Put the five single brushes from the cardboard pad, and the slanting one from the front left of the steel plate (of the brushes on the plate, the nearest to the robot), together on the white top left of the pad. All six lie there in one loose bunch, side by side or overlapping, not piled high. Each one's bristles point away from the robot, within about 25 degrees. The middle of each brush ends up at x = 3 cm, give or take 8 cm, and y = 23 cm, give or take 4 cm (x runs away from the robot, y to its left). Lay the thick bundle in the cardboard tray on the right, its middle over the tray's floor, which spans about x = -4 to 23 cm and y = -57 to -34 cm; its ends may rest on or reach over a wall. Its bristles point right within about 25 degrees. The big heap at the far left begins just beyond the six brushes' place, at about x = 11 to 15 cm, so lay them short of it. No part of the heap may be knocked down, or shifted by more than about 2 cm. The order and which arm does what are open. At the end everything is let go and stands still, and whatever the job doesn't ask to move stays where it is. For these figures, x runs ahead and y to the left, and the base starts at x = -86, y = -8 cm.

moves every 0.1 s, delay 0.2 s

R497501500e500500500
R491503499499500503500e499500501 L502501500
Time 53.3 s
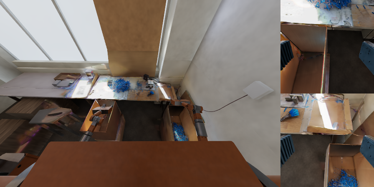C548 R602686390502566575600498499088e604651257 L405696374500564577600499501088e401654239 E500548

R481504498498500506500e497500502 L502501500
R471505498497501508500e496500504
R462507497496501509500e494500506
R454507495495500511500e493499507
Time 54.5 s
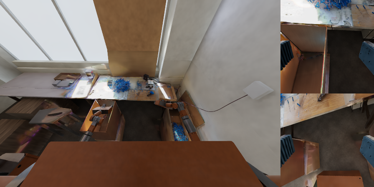C548 R548694378475579555591538486088e597650266 L405696374500564577600499501088e401654239 E500548

R445510462485505507500e490496513
R452511458484506505500e490496513
R457512457484506503500e490495513
R464512457484507501500e490495513
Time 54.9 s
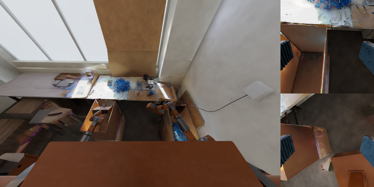C548 R524699362469587538585543469088e593648271 L405696374500564577600499501088e401654239 E500548

R471512457485508499500e491495513
R477512458487508497500e491495513
R484511459488508495500e492494512
R489510462489509494500e491494512
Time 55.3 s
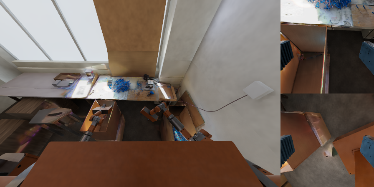C548 R511704345471593522580536452088e590647276 L405696374500564577600499501088e401654239 E500548

R494510466490509493500e492494511
R498510469492508492500e493495510
R501508473494508492500e494495509
R503507477495507493500e495496508
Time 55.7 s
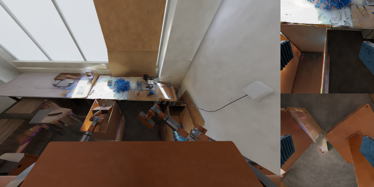C548 R507709327484598508574517435088e586644282 L405696374500564577600499501088e401654239 E500548

R504506481496506494500e496496507
R505505484497506494500e496496506
R505504488498505495500e496497505
R503503492499503497500e497498503
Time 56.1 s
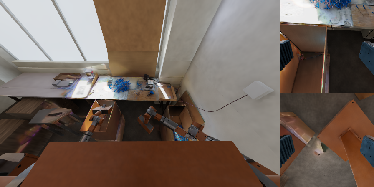C548 R509712317495600502568505427088e584642285 L405696374500564577600499501088e401654239 E500548

R501501495499502498500e498499501
R500500498e498500500
hold
hold
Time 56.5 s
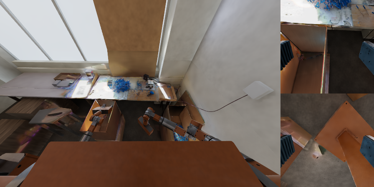C548 R510713314500600500565500424088e583641287 L405696374500564577600499501088e400654239 E500548

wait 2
L504501500499500499500e499500502
L515503500497500495500e494499507
L529505499493500490500e489498514
L540507495489500488500e484497522
L547509489485500487500e479495527
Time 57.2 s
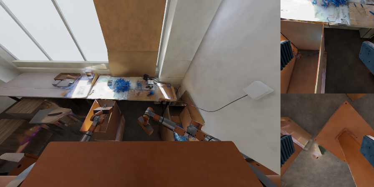C548 R510713314501600500564500423088e583641287 L409698373503567574600493501088e399654240 E500548

L548512479481500488500e476493530
L544515469478499491500e475490532
L535517458476498494500e474488533
L522517450475497499500e474486532
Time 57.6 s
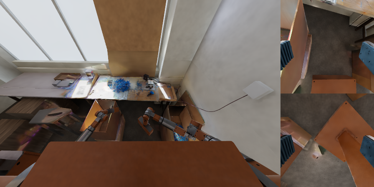C548 R510713314501600500564500423088e583641287 L427703367515580558597477506088e392652250 E500548

L508517446475496504500e475485531
L496514446477495508500e477484528
L486510449481495510500e480485523
L481506457485496510500e483487518
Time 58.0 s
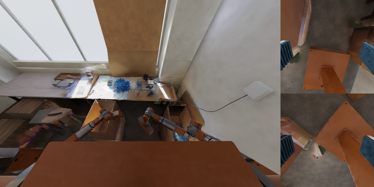C548 R510713314501600500564500423088e583641287 L438710346516595525595478520088e381647263 E500548

L481504468488497509500e488489514
L488501483494498506500e493493509
L496500495e497497503
hold
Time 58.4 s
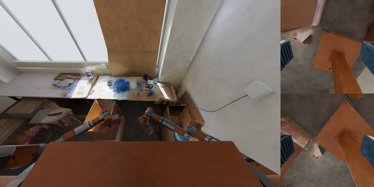C548 R510713314501600500564500423088e583641287 L432714327502600502595498530088e374642271 E500548

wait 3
B505499500
B510499500
B515498500
B518497500
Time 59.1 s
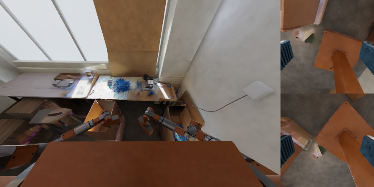C548 R510713314501600500564500423088e583641287 L431714326500600500595500531088e374641272 E500548

B519496499
B519496499
B519496500
B519496500
